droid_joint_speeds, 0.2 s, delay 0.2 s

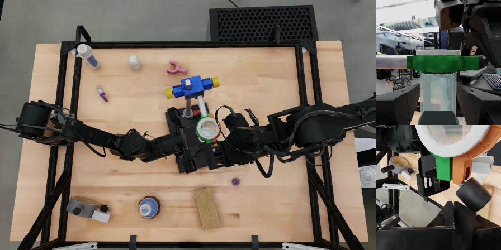R joints 16 92 101 -63 -1 90, -104 -72 310, -15 56 -82, 21 -79 -57, 0. L joints -11 112 52 77 -27 -171, -30 -52 270, 27 -93 25, -96 -29 -2, 46. Camera -160 -3 949, 21 1 -98, 0 -100 -1

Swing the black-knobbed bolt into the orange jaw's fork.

[-0.06, -0.09, -0.10, 0.00, -0.03, -0.05, 1.00, 0.00, 0.00, 0.00, 0.00, 0.00, 0.00, 1.00]
